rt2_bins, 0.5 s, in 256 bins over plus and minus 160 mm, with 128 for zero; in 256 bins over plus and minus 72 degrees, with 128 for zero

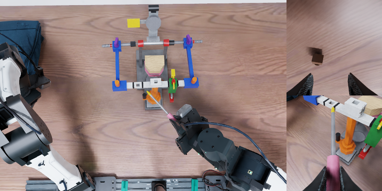R 190 -36 197, 66 57 -49, 65 -76 -1, 13. L 282 466 84, -21 25 -94, -62 -78 -7, 39. Camera 22 55 891, 33 0 -94, -1 -100 0

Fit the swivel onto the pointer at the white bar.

0 128 131 133 129 128 130 255 128 137 118 127 135 121 143
